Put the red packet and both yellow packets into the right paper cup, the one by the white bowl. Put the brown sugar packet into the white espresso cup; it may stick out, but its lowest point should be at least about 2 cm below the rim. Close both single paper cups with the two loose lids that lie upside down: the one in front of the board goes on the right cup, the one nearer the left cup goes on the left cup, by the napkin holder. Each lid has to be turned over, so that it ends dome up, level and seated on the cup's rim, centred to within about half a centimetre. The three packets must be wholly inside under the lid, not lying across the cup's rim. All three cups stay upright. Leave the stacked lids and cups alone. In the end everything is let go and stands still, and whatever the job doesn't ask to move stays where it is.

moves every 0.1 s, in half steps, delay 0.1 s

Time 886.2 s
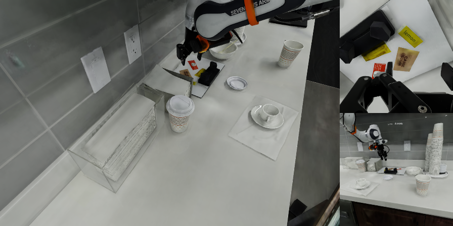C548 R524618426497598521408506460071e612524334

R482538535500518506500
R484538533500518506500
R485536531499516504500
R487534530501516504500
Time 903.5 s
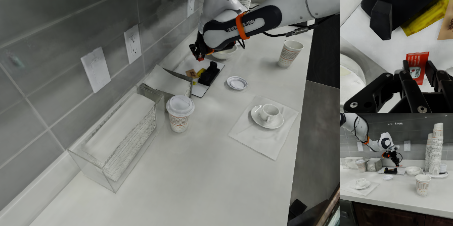C548 R540631459496594533405507470028e612537346

R579458494481474482490
R579462492479472481490
R568470491481476482490
R573468496481474482490
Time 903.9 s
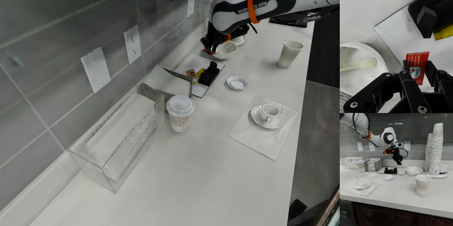C548 R553624460502597526411513457028e617533347

R580466496481474482490
R572470498483476484490
R579466501483476484490
R583464502481474482490
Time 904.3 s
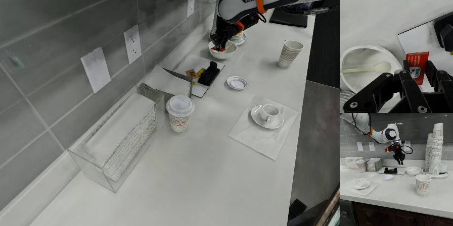C548 R563620460507598519418517445028e621531348

R574468500483476484490
R581466502483474482490
R586466505484474479490
R580468505487476481490
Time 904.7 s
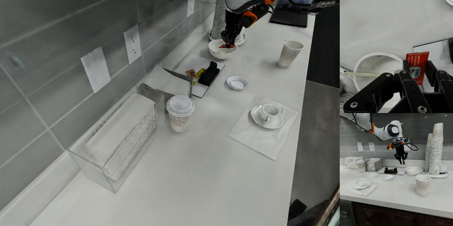C548 R574616461513598512427517434028e624530350

R586466507486476479490
R593466507486474477490
R584468507486476479490
R589466510486474477490
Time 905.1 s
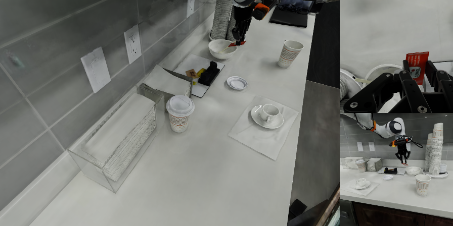C548 R585613461520598507437518424028e626530351

R596466511486474477490
R585470511488476478490
R592470512488476478490
R598468512487474474490
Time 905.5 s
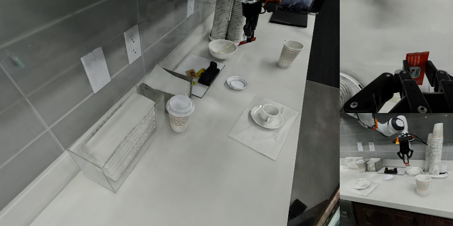C548 R597609462527596503449517416028e628530352

R589470510488478476490
R596468511488476476490
R600466512485474475490
R592468512488478478490
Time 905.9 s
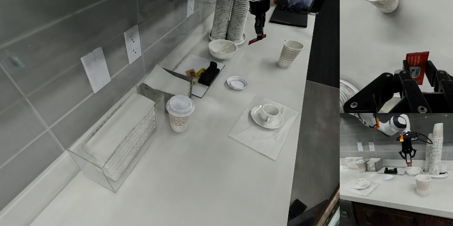C548 R608607463536593500462515409028e630530353

R596468513488476476490
R602468511487474474490
R591470508488478476490
R595472507488478476490
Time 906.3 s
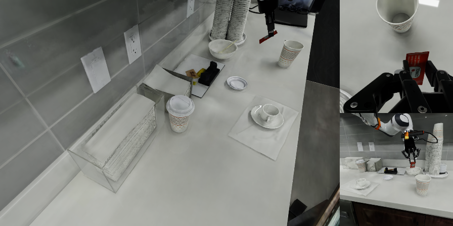C548 R620604465544590499475512404028e632529353

R594474505486478479490
R594476503488478478490
R572480498491484482490
R563482496492486484490
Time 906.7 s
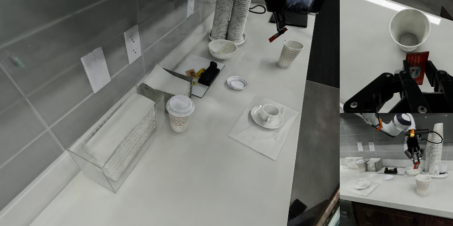C548 R631602466551586499487507401028e633529354

R555484496494488485490
R555486496495488487490
R553488497495490487490
R549488498497490488490
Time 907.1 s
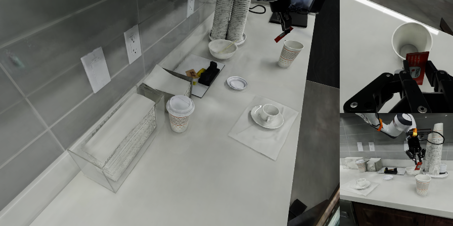C548 R637601466555583499493503400028e634528354

R544488501498492490490
R540488502499492490490
R540488502499492490490
R538488503499492490490
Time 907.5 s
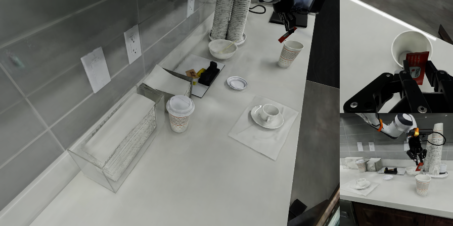C548 R641601466558582499497501400028e635528353

R533490502500494492490
R527490501502496493490
R523488502503496495490
R521488503503496495490
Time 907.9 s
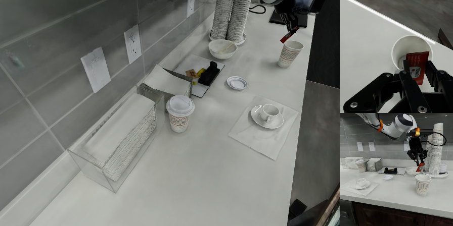C548 R643602466559581499499499400028e635527353

R519488503503498495490
R519488503503498495490
R517490502
R510494499
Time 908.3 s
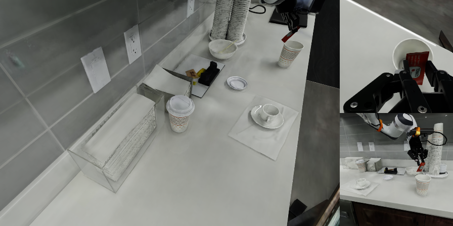C548 R644600466560580500500500400028e636527353

R504498499
hold
hold
R496502501
